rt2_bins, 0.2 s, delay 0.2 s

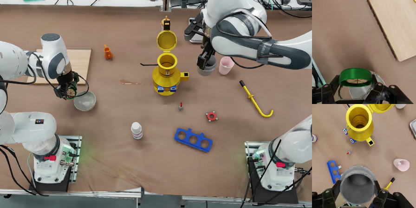R 300 -171 364, 0 -1 -100, 83 -56 1, 70. L 276 472 107, -19 8 -98, 88 -44 -21, 68. Camera -285 17 1158, 44 2 -90, 3 -100 -1

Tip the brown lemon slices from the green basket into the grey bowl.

0 128 128 128 128 128 128 164 127 124 128 151 121 127 96
